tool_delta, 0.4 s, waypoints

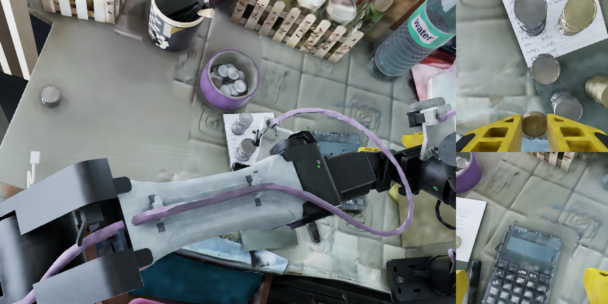R 420 576 236, -24 74 63, 94 2 33, 86. L 212 643 167, 4 96 27, 98 1 -18, 18. Camera 722, 26 91 32, 96 -27 0

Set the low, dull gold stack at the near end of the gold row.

R481539493503492493508 L477564499493499528482
